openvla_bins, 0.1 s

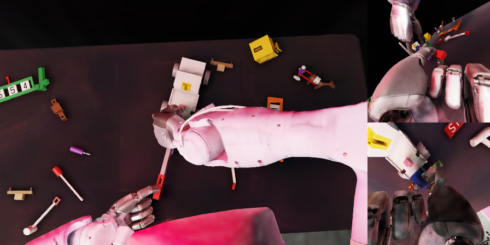R -21 6 889, 14 -29 95, 97 24 -7, 23, tips -51 -72 198, -47 -105 199, -28 -75 101, -8 -76 93, 11 -84 84. L -66 174 857, 86 -50 -8, 25 28 93, 10, tips -43 86 191, -43 104 190, -28 79 97, -7 80 91, 12 87 82. Camera 946, 0 -20 -98

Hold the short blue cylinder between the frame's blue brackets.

128 128 128 128 128 128 0 128 128 128 128 128 128 128 128 128 128 128 128 128 128 128 128 128 129 128 135 128 0 128 128 128 128 128 128 128 128 128 128 128 128 128 128 128
